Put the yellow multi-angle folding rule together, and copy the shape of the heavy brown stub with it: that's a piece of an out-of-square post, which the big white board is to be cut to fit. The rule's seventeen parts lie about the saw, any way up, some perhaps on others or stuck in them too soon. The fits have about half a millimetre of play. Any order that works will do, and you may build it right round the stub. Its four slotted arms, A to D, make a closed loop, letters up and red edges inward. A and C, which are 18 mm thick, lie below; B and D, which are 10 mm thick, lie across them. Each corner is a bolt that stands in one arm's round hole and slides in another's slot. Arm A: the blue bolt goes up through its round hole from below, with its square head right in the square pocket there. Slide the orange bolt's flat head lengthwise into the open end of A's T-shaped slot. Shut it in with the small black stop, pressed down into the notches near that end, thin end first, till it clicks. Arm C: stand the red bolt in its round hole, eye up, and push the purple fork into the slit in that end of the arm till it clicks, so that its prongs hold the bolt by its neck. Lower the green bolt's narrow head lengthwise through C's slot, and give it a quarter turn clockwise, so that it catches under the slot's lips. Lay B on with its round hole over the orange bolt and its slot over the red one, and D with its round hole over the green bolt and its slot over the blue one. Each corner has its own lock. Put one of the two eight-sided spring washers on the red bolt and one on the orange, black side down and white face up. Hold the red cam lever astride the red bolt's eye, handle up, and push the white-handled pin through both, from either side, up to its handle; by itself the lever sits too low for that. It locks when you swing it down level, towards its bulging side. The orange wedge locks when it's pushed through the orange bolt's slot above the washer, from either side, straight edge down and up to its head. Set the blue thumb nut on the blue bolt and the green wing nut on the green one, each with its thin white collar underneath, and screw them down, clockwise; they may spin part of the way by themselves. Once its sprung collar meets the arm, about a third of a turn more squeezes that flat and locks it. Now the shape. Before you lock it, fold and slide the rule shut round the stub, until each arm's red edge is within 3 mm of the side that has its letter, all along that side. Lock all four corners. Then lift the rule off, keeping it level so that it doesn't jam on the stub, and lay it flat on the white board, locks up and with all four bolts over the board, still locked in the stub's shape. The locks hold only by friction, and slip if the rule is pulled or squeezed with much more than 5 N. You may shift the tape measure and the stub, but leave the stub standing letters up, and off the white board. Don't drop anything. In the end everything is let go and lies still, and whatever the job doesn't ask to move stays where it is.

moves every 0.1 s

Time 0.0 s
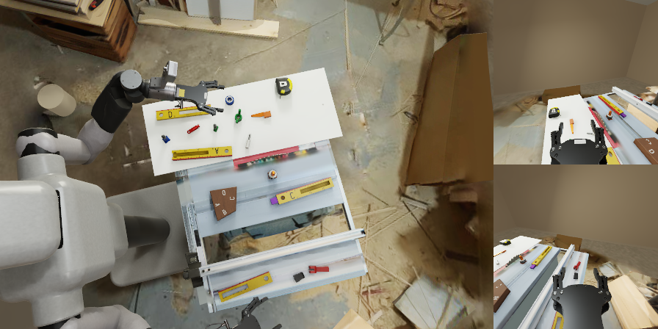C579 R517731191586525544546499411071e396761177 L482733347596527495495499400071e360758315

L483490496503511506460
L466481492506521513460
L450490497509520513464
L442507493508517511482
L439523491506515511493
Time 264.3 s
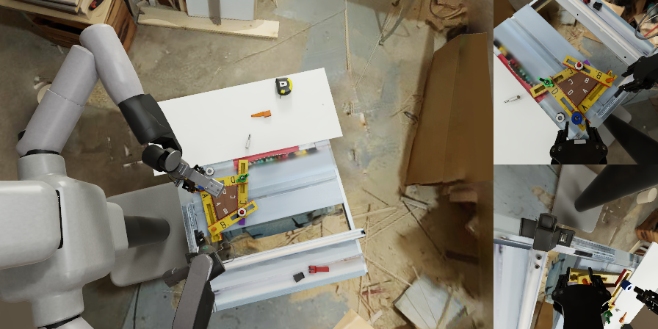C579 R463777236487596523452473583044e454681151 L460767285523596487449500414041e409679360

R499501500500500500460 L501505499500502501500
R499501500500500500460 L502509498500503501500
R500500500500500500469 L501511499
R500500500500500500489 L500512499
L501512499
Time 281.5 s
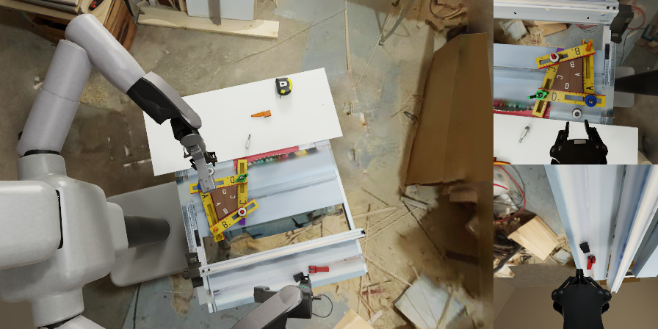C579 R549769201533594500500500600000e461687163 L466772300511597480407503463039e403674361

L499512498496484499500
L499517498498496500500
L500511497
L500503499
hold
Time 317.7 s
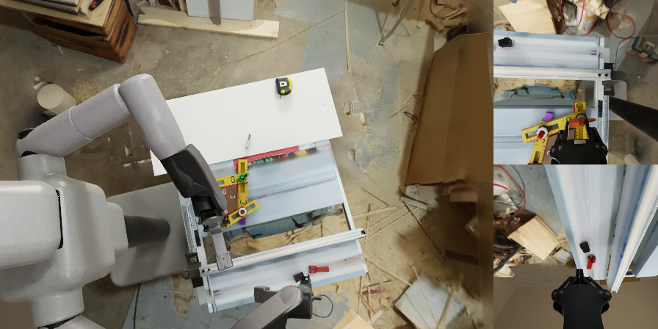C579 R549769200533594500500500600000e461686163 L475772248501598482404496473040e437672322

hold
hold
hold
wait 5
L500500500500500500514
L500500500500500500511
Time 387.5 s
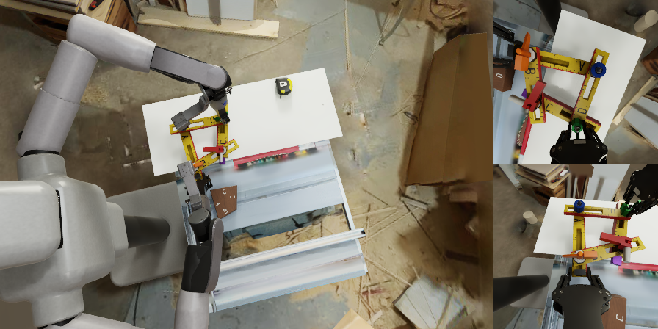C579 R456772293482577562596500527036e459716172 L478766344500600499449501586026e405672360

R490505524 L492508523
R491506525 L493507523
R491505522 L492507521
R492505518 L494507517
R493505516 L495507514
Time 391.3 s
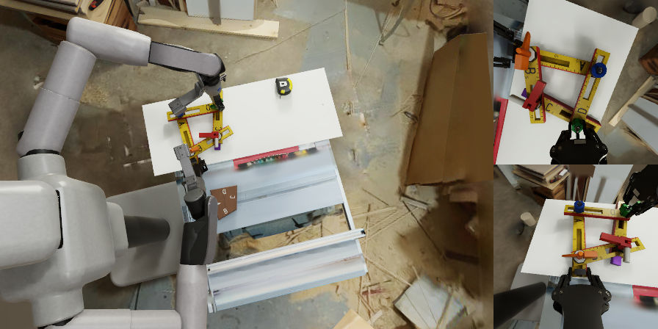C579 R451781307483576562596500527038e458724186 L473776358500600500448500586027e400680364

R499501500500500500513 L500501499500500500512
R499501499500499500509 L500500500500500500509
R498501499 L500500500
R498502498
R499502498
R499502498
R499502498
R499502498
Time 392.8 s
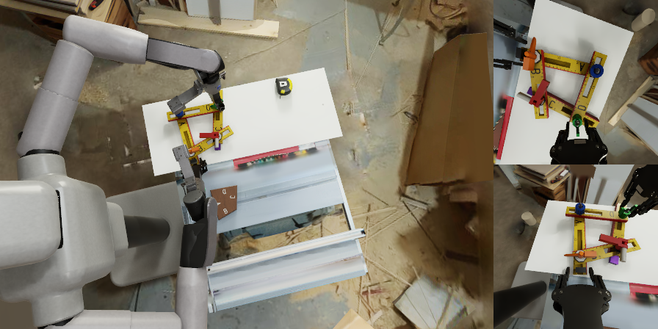C579 R451777306482576562596499528048e459722183 L473771358500600500448500585037e399677364

R505484485 L500474506
R507482475 L500468511
R509482472 L501468514
R507484476 L501473512
R506487481 L500478510
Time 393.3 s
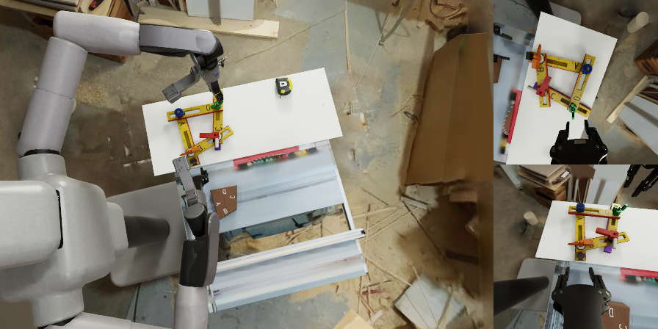C579 R454770294482576562596499528048e459718173 L473757362500600500448500586037e397673364

R504493489 L500487506
R503494492 L500495503e502492497
R502494491 Le503493497
R503493491 L500499502
R502494493
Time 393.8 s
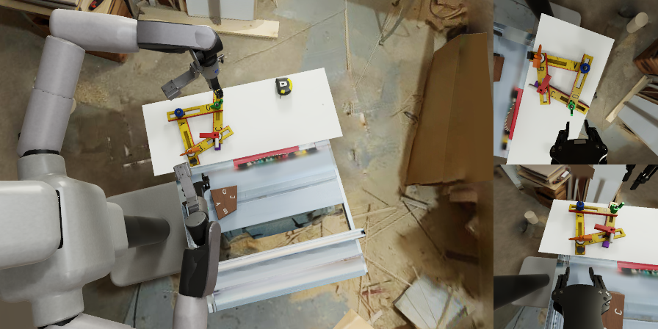C579 R455767289482577562596499528048e458715168 L473755363500600500448500585037e397670363

R502495494
R502495495
R502495495
R501495495
R501496496
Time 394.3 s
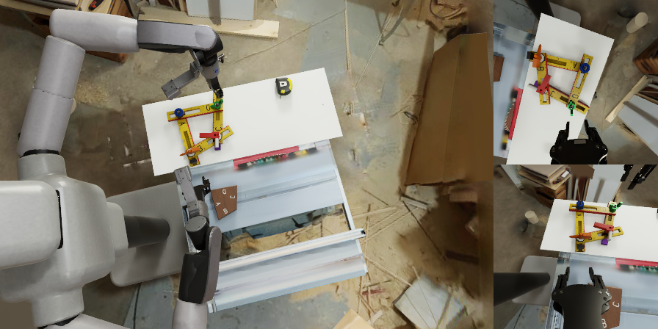C579 R456765286483577562596499528048e458714166 L473755363500600500448500585037e397670363

R500497499
R500498500
hold
hold
hold
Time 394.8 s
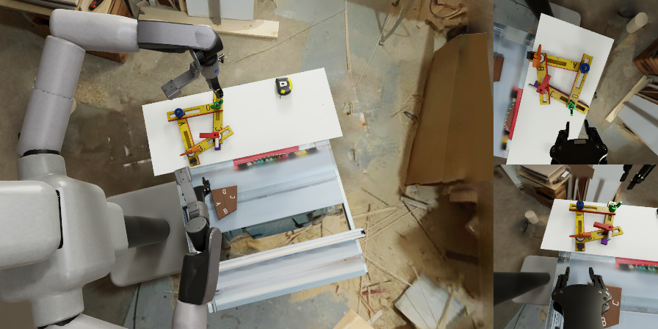C579 R456765286483577562596499528048e458714165 L473755363500600500448500586037e397670363

hold
hold
hold
hold
hold
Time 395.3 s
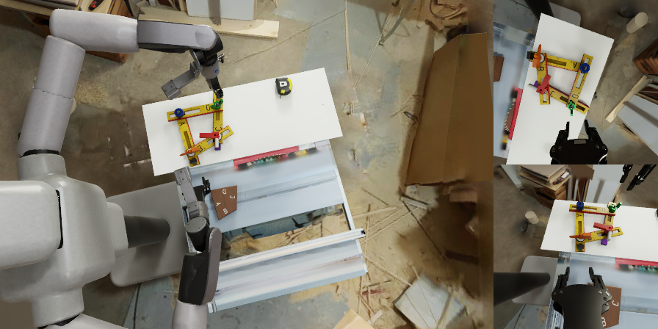C579 R456765286482576562596499528048e458714165 L473755363500600500448500586037e397670363

hold
hold
hold
hold
hold
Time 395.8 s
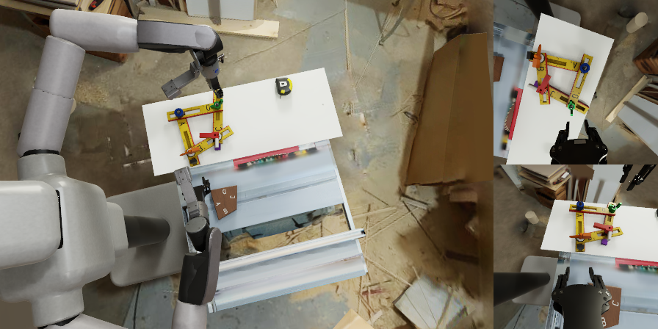C579 R456765286482576562596499528048e458714165 L473755363500600500448500586037e397670363

done
